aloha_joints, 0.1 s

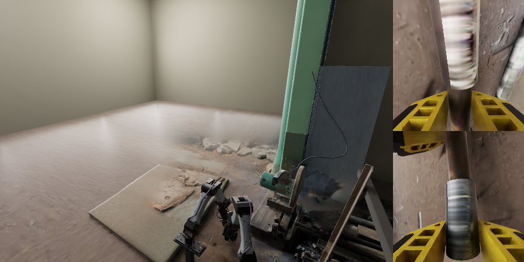R joints 41 120 44 13 -6 37, 276 62 50, 28 38 -88, 14 -92 -35, 35. L joints -4 135 71 -18 26 -22, 393 99 33, 10 -46 -88, 26 -85 47, 25. Camera -830 -450 1262, 77 55 -31, 58 -81 0
[-0.069, 2.354, 1.235, -0.306, 0.462, -0.388, 0.27, 0.716, 2.102, 0.776, 0.235, -0.109, 0.654, 0.37]

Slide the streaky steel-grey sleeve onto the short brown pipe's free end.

[-0.069, 2.353, 1.235, -0.306, 0.462, -0.388, 0.13, 0.722, 2.114, 0.756, 0.302, -0.085, 0.656, 0.22]
